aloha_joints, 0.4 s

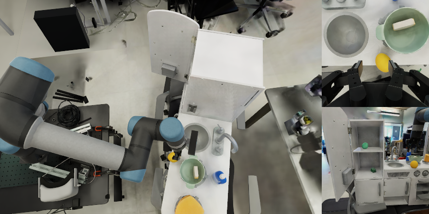R joints -197 -58 83 -125 -88 0, 733 -74 235, 18 -1 -98, -28 -96 -4, 49. Camera 633 -270 1133, 3 41 -91, 100 -7 0
[-3.439, -1.018, 1.443, -2.175, -1.531, -0.007, 0.58]

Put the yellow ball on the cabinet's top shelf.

[-3.480, -1.059, 1.616, -2.395, -1.466, -0.221, 0.87]
